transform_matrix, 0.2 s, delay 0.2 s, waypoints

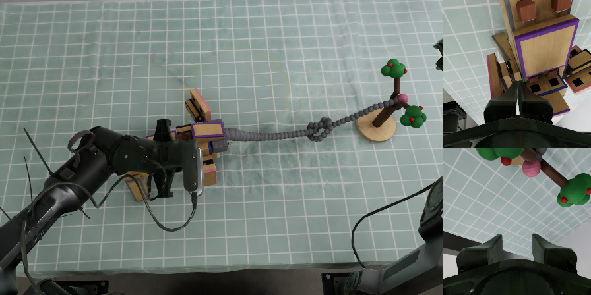R 424 -500 207, 45 -19 -87, 70 68 22, 38. L 263 56 155, 24 -41 -88, 97 1 25, 0. Camera 3 -12 856, 38 -1 -93, -3 -100 0
right matrix: -0.548 0.704 0.452 0.424 0.712 0.676 -0.190 -0.500 -0.439 0.217 -0.872 0.207; gripper: 0.038
left matrix: 0.098 0.967 0.235 0.263 0.913 0.007 -0.408 0.056 -0.396 0.255 -0.882 0.155; gripper: 0.000

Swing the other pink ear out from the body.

right matrix: -0.546 0.706 0.451 0.423 0.711 0.675 -0.196 -0.500 -0.443 0.214 -0.871 0.207
left matrix: 0.107 0.965 0.240 0.241 0.906 0.005 -0.423 0.042 -0.410 0.263 -0.874 0.152
